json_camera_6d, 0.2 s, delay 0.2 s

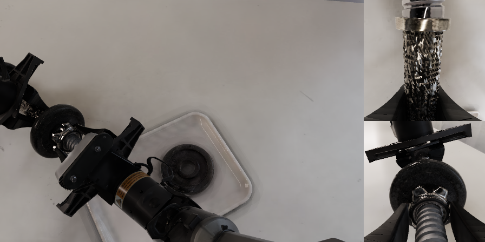R -166 34 598, -73 -43 54, 61 -76 23, 40. L -246 -10 673, 43 33 84, 54 -84 6, 23. Camera 647, 0 -48 -88
{"right": {"position": [-0.166, 0.034, 0.598], "rotation": [-0.307, -0.496, -0.812, 0.614, -0.755, 0.229], "gripper": 0.040}, "left": {"position": [-0.246, -0.010, 0.673], "rotation": [-0.729, -0.426, 0.535, 0.536, -0.842, 0.060], "gripper": 0.023}}

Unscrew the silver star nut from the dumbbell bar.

{"right": {"position": [-0.166, 0.036, 0.600], "rotation": [-0.694, 0.398, -0.601, 0.040, -0.811, -0.583], "gripper": 0.028}, "left": {"position": [-0.244, -0.012, 0.671], "rotation": [-0.723, -0.429, 0.541, 0.541, -0.839, 0.058], "gripper": 0.000}}
